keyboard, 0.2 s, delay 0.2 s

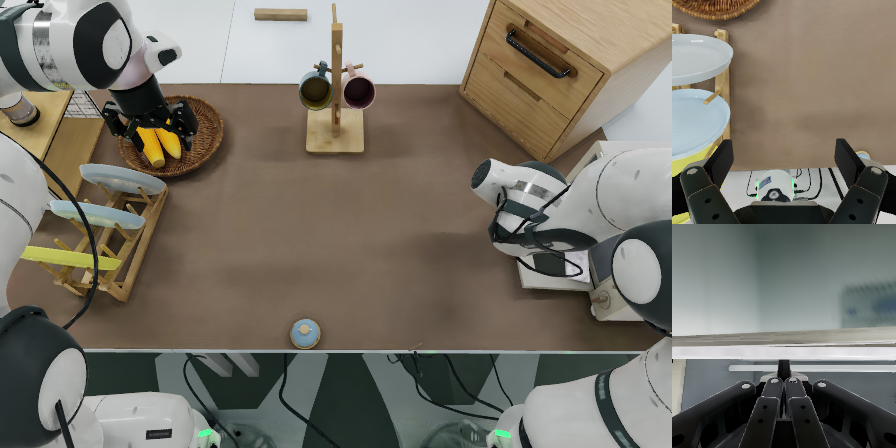R 604 899 461, 85 48 -20, 23 0 97, 0. L -314 646 517, 4 100 -8, 100 -4 -1, 88. Camera 949, 1 88 48, 100 -1 0

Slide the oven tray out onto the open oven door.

R> a10 f1 w1
